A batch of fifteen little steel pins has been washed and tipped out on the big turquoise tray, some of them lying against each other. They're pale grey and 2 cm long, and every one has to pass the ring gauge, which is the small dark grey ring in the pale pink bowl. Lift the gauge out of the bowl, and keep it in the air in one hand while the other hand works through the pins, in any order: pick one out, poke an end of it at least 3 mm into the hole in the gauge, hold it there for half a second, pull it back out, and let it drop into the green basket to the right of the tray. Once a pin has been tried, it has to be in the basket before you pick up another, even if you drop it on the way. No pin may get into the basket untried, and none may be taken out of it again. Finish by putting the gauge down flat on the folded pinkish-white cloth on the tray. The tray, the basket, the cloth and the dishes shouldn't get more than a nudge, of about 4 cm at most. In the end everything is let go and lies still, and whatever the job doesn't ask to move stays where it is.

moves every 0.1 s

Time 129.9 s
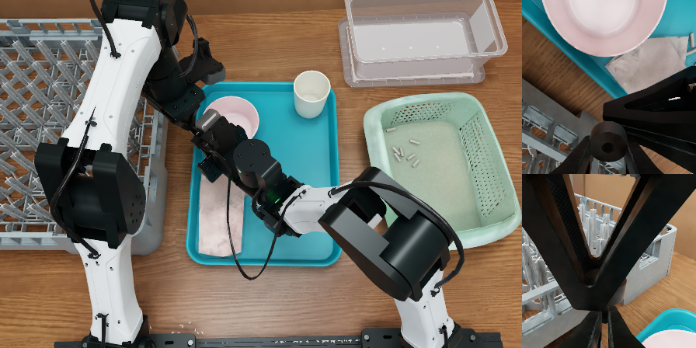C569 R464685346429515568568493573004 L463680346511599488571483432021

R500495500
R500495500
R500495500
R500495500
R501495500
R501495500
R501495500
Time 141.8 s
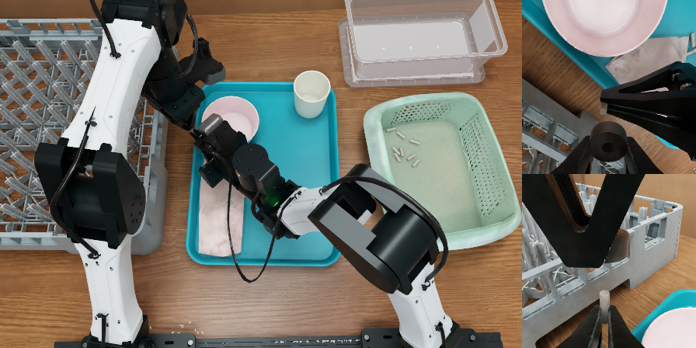C569 R464691346429519568569500572004 L463680346511599488571483432021

R500494501
R500495500
R499495500
R499495500
R499495500
R500495500
R500495500
R500496500
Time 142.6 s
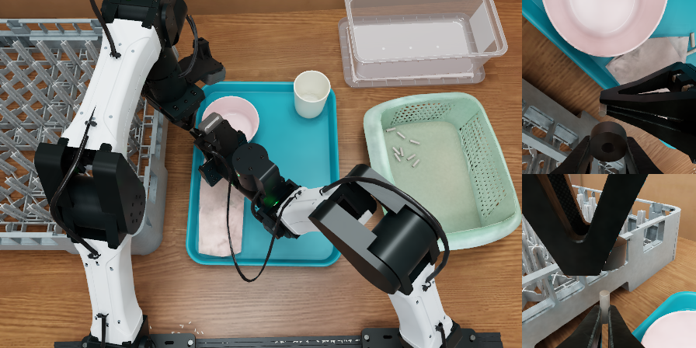C569 R464690346429518568569500572004 L463680346511599488571483432021

R500498499
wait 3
R501499500501500499496
R503497500502500497496
R503494500503500497496
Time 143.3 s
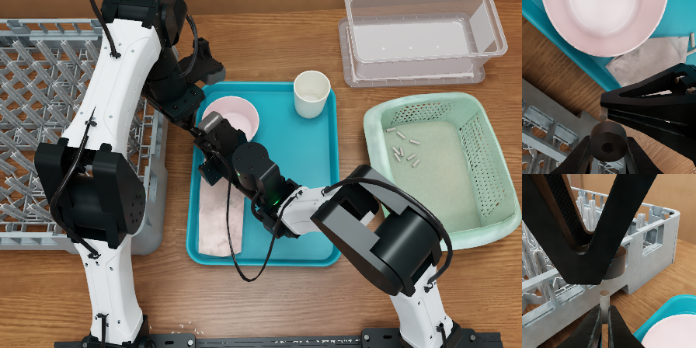C569 R464689346429517568569499572004 L463680346511599488571483432021

R503492500504499497496
R503495500503500498496
R503498500
R503499500
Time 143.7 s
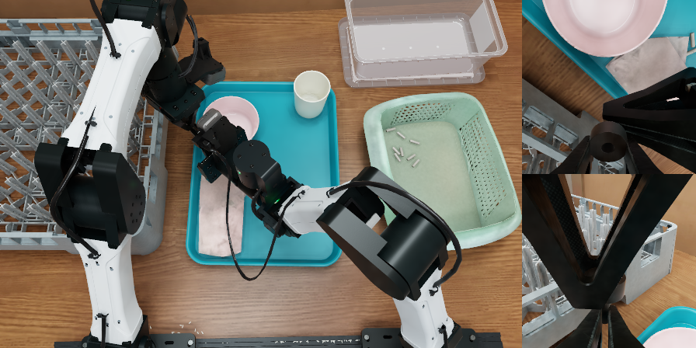C569 R464685346429515569569496572004 L463680346511599488571483432021

R503498500501500499496
R501496500
R500496500502499500496
hold
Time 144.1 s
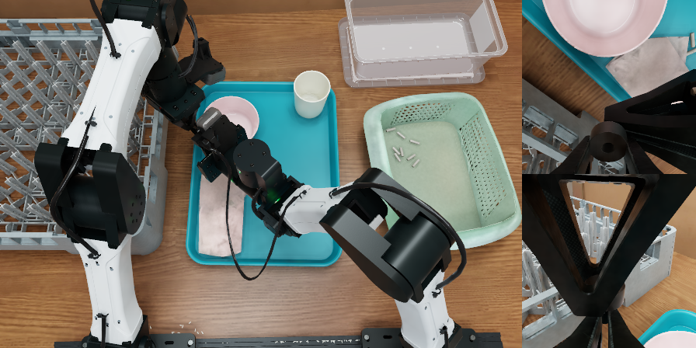C569 R464684346429515569569496572004 L463680346511599488571483432021

hold
hold
hold
hold
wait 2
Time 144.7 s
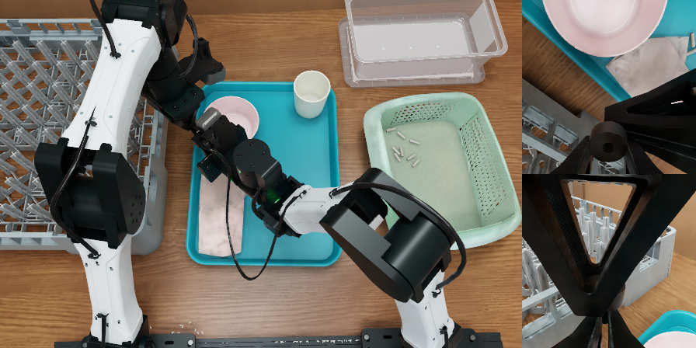C569 R464684346429515569569495572004 L463680346511599488571483432021

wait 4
R500503499499500499496
R500507498498500498496
R501512498496500496496
R502517498495500495496
R503521498493500493496
R504524497492500492496
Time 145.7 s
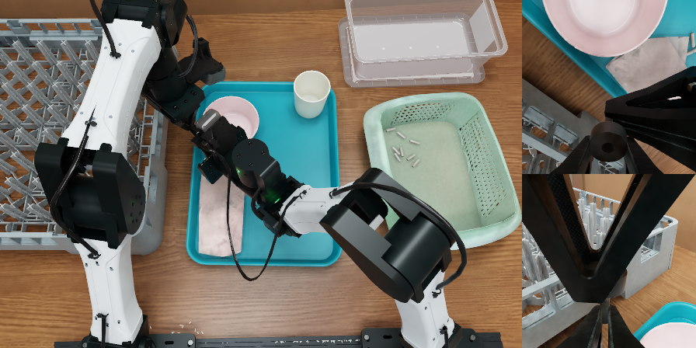C569 R465687346430520568569495573004 L463680346511599488571483432021

R526517497488503491496
R548508497485506491496
R572500498481509491496
R584500500479512492496
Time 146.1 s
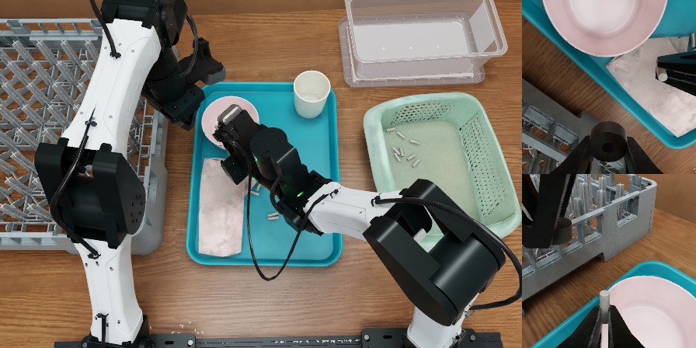C569 R481687345437538568573497569004 L463680346511599488571483432021

R586503497477513492496
R585506494477514492496
R584506493478514491496
R583505493479515491496
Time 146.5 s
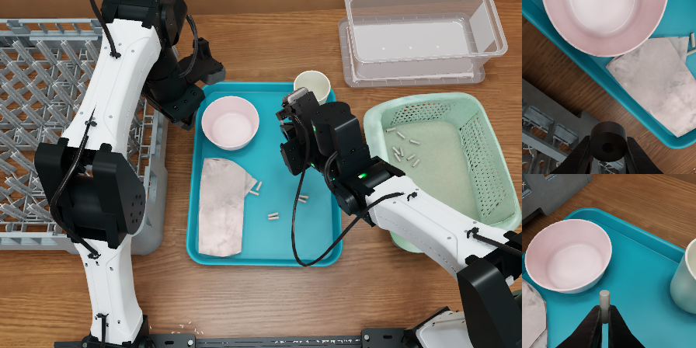C569 R507684345452557567582503557004 L463680346511599488571483432021

R582504494480516491496
R580497498483516491496
R579490501486516490496
R580489501487516489496
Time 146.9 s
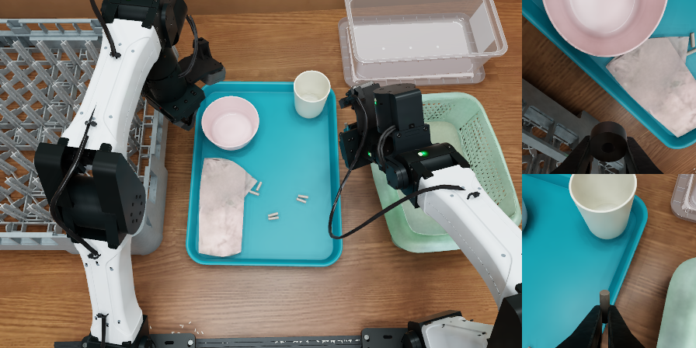C569 R540684343476578558594504534004 L463680346511599488571483432021

R582491501488516488496
R584492500489517486496
R576495499490515486496
R568499499490514487496
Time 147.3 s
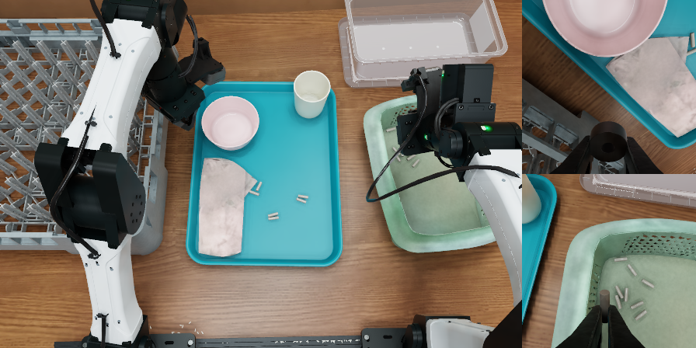C569 R565677343495584554599496516004 L463680346511599488571483432021

R529518494487504490514
R495536489484496493508
R485536488486494496500
R491529488488496498500
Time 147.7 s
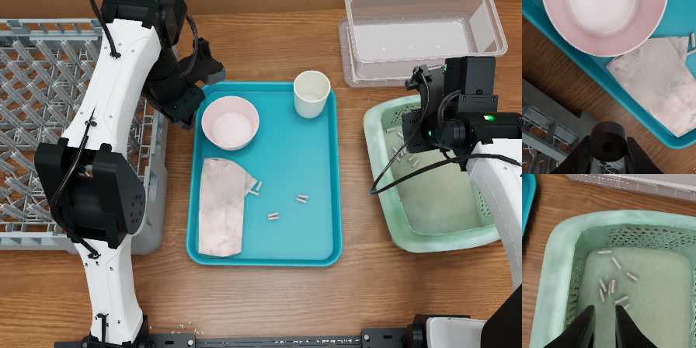C569 R566679344499586550598491518012 L463680346511599488571483432021

R500525488489500498500
R501525488490500498500
R502525488490500498500
R502525488490500498500
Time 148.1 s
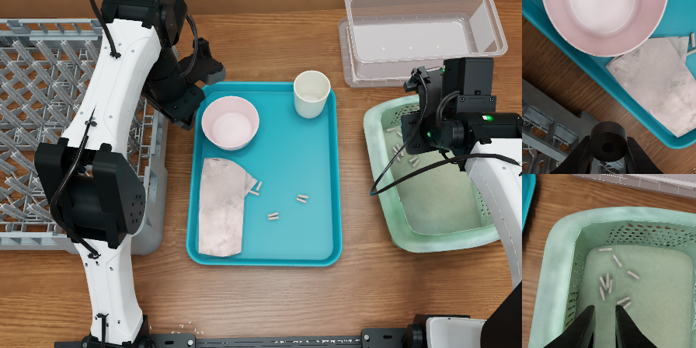C569 R566681343499588548598491518012 L463680346511599488571483432021

R501521490491500498500
R501513494494500499500
R500505497
R500502498
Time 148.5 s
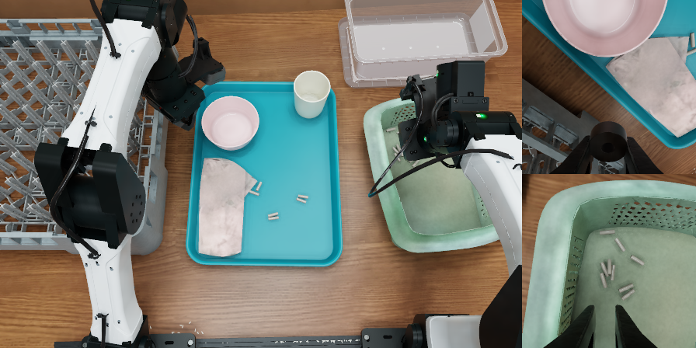C569 R567685341500591542598491519012 L463680346511599488571483432021

hold
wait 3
R483501492496492496500
R466502484491483493500
R445503477487471490500
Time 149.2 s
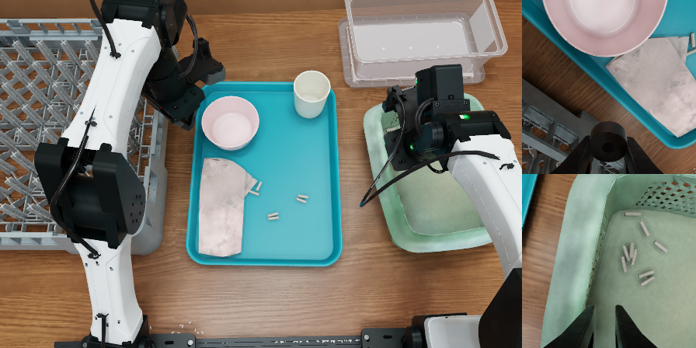C569 R559688334500595532594490532012 L463680346511599488571483432021

R435500478486464488500
R430506482488461490500
R431514484489461492500
R437529482488463495500
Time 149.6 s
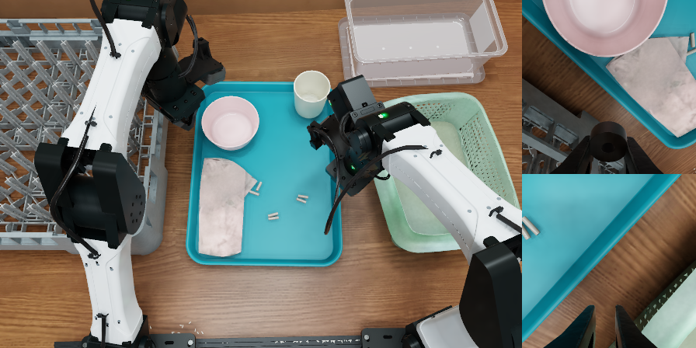C569 R535695324501599512570491571012 L463680346511599488571483432021

R439537482488464497500
R449539486490471500500
R456538491493477502500
R471526500497487505500
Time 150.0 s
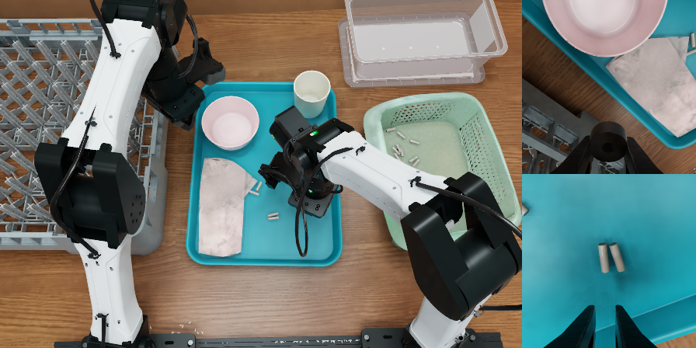C569 R521710317505600500544498590012 L463680346511599488571483432021

R483518502499493505500
R491511504500497504500
R495511501499499503500
R496511499
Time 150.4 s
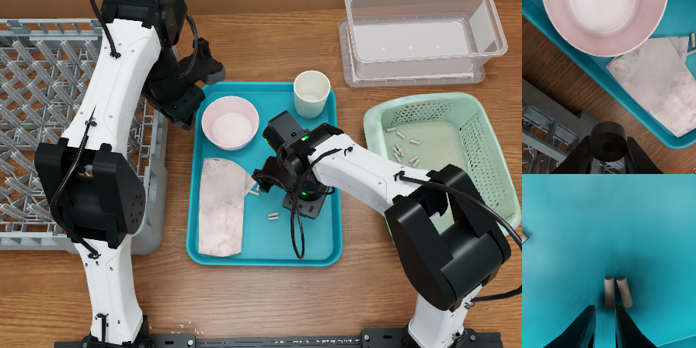C569 R519714318503600500540498592012 L463680346511599488571483432021

R496509499
R495506499
R495504500
R495503500
